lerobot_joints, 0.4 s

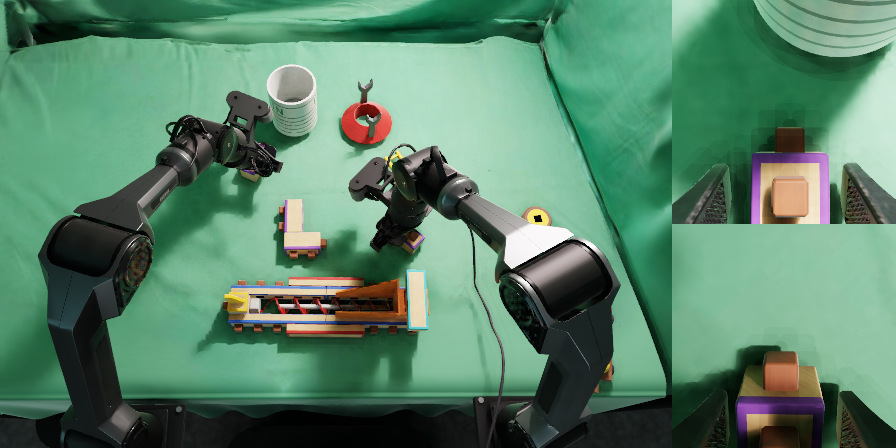R joints 26 115 -75 2 54 -24, 334 -130 20, 0 0 -100, 73 -68 0, 48. L joints -20 124 -89 1 30 8, 489 129 26, 45 -21 -87, -43 -90 0, 50. Camera 0 0 851, 38 -2 -92, -2 -100 1
{"right_j1.pos": 25.9, "right_j2.pos": 114.8, "right_j3.pos": -75.1, "right_j4.pos": 1.7, "right_j5.pos": 54.4, "right_j6.pos": -24.2, "right_grip.pos": 48, "left_j1.pos": -20.1, "left_j2.pos": 124.5, "left_j3.pos": -88.6, "left_j4.pos": 0.9, "left_j5.pos": 29.9, "left_j6.pos": 7.6, "left_grip.pos": 50}

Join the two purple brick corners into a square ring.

{"right_j1.pos": 25.9, "right_j2.pos": 114.8, "right_j3.pos": -74.6, "right_j4.pos": 1.7, "right_j5.pos": 54.4, "right_j6.pos": -24.2, "right_grip.pos": 48, "left_j1.pos": -20.1, "left_j2.pos": 124.6, "left_j3.pos": -88.6, "left_j4.pos": 1.0, "left_j5.pos": 29.8, "left_j6.pos": 7.5, "left_grip.pos": 49}
